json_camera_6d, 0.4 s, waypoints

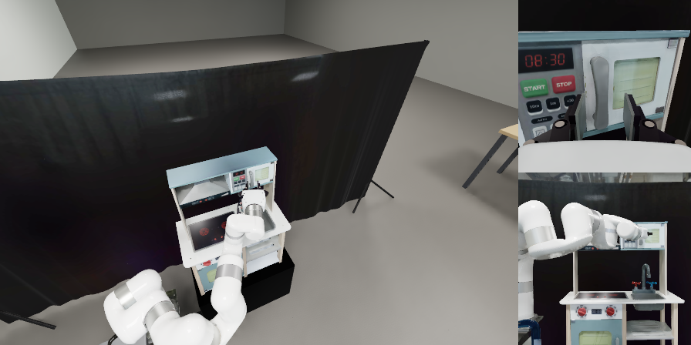R -30 57 1095, -5 -64 77, 100 -3 4, 42. Camera 1063, 0 -77 -64
{"arm": {"position": [-0.030, 0.057, 1.095], "rotation": [0.000, -0.769, -0.639, 0.999, -0.032, 0.039], "gripper": 0.042}}

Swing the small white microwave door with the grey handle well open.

{"arm": {"position": [-0.036, 0.040, 1.116], "rotation": [0.002, -0.769, -0.639, 0.998, -0.034, 0.044], "gripper": 0.040}}
